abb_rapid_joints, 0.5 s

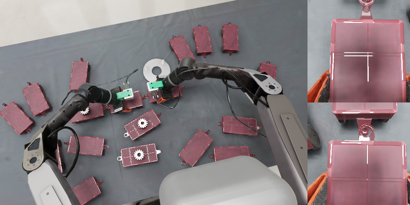R joints 23 163 -103 0 -55 -34, 506 -15 49, 0 50 -87, 100 -2 -1, 75. L joints -22 152 -104 -9 55 53, 508 132 34, -2 -51 -86, -100 3 0, 75. Camera 214 82 923, 28 -8 -96, -26 -97 0
T_ROB_R: MoveAbsJ [23.2,162.8,-103.0,0.0,-54.7,-34.2], vmax, fine, tool0;
T_ROB_R: g_MoveTo 74.8;
T_ROB_L: MoveAbsJ [-21.6,151.6,-104.0,-9.3,54.8,53.0], vmax, fine, tool0;
T_ROB_L: g_MoveTo 74.8;

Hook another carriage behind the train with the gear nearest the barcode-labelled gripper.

T_ROB_R: MoveAbsJ [22.7,163.2,-103.9,0.2,-54.5,-34.9], vmax, fine, tool0;
T_ROB_R: g_MoveTo 61.7;
T_ROB_L: MoveAbsJ [-21.6,151.5,-103.9,-9.0,55.3,52.6], vmax, fine, tool0;
T_ROB_L: g_MoveTo 60.9;
